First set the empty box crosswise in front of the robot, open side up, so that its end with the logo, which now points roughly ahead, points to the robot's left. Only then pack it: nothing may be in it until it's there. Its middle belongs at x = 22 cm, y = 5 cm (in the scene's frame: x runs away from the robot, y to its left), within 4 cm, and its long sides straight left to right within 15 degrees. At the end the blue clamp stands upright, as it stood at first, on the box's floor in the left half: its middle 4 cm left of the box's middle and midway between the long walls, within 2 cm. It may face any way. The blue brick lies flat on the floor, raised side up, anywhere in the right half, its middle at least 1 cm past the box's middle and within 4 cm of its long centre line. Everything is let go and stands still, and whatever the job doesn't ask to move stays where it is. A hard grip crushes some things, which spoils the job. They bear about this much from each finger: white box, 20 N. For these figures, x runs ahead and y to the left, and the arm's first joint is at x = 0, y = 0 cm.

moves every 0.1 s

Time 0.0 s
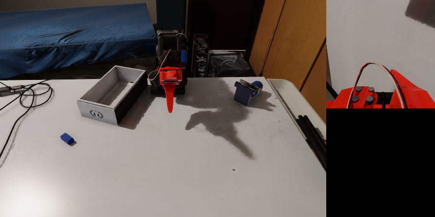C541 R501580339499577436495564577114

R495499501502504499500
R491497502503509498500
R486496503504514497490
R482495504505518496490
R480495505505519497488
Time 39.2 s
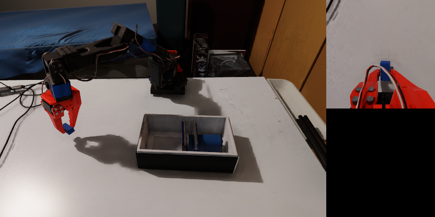C541 R442584332488599493561513578016

R521459497
R514475496
R503493497
R501499498
R501499498
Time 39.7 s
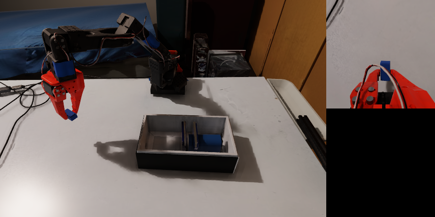C541 R446575332488599492561513578015

R501500498
R501500498
hold
hold
hold
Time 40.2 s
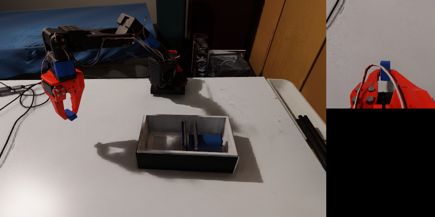C541 R447575331488599492561514578015

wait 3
R513499498501496499490
R525497496502492498490
R531496495502489499490
R532497496502489499490
R530498496502490499490
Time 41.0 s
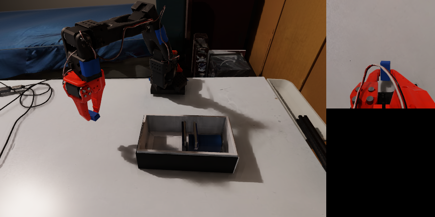C541 R461574329493600495548508587015

R530497496502490499490
R532496495502489499490
R530496496502490499490
R530497496502490499490
R533497496502489499490
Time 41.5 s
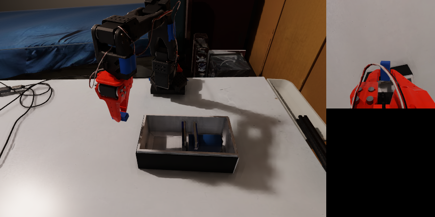C541 R477572326496600496530505595015

R530497497502489499490
R529500497502490499490
R532503496503489499490
R529504496503490499490
R519516498502494500490
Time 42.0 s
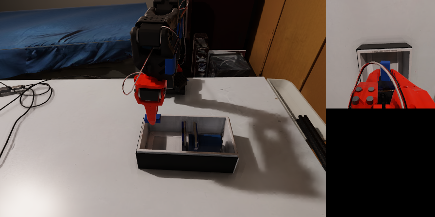C541 R493573323497600498511502599015

R512527499501496500490
R509528501502497500490
R505516501
R501514501
R500516500
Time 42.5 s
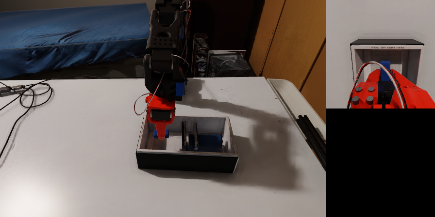C541 R496583323498600499508501600015

R500515501
R500512500
R500511501
R500509501
R500508501
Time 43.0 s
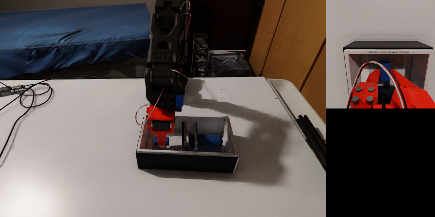C541 R496589323498600500508500600015

R500508501
R500508501
R500507500
R500504501
hold
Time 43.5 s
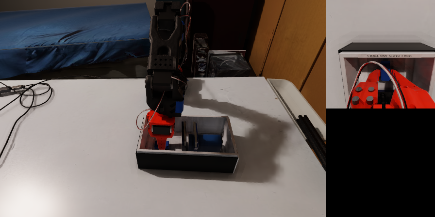C541 R496591323498600500508500600015

hold
hold
hold
hold
R500500501500500500514
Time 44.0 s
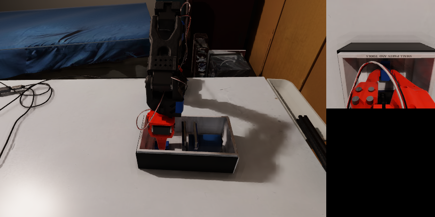C541 R496592323498600501508500600016

R500500502500500500510
R500491501500500500508
R500482500
R500465500
R500451499
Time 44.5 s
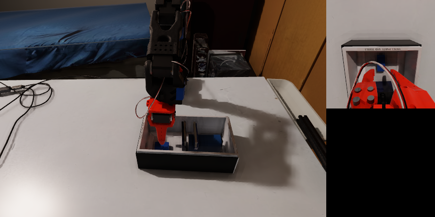C541 R496582325498600503508497600025

R500452506490500501500
R500458516484500501500
R499479515493500501500
R499496505
R499501502
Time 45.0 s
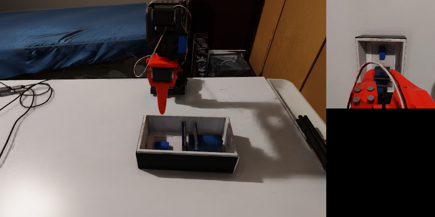C541 R497567327497599485507515599025

R499501502
R499501502
R499501502
hold
hold
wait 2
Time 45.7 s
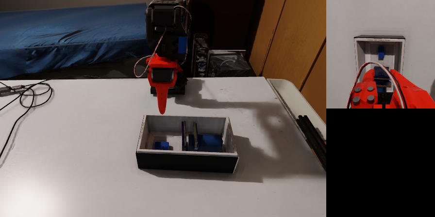C541 R497568328497599487507514599025

hold
hold
hold
hold
hold
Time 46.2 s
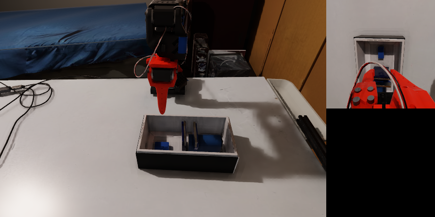C541 R497568328497599487507513599025

hold
hold
hold
hold
hold
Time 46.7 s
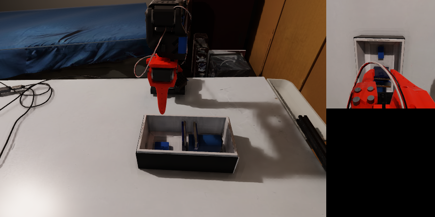C541 R497568328497599487507513599025

done
